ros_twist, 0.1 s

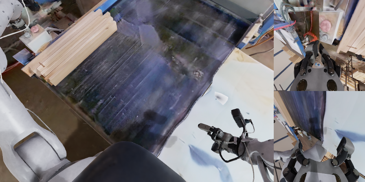R 415 -131 143, -1 62 -78, 0 -78 -62, 121. L 271 831 189, 0 50 -87, -1 -87 -50, 0. Camera 179 28 832, 28 23 -93, 64 -77 0

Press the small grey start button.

right_twist: {linear: {x: 0.000, y: 0.000, z: 0.000}, angular: {x: 0.00, y: 0.00, z: 0.00}}
right_gripper: {position: 0.121}
left_twist: {linear: {x: -0.006, y: 0.018, z: 0.002}, angular: {x: 0.00, y: 0.00, z: 0.00}}
left_gripper: {position: 0.000}
